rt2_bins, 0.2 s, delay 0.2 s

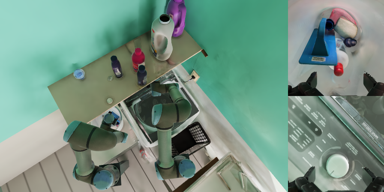R 781 -124 311, 32 15 -94, -90 35 -25, 87. L 463 308 276, 19 28 -94, -83 56 0, 88. Camera 146 -8 1750, 32 -4 -95, -12 -99 0

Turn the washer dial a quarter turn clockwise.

0 131 129 120 128 127 128 37 128 128 128 128 128 128 0
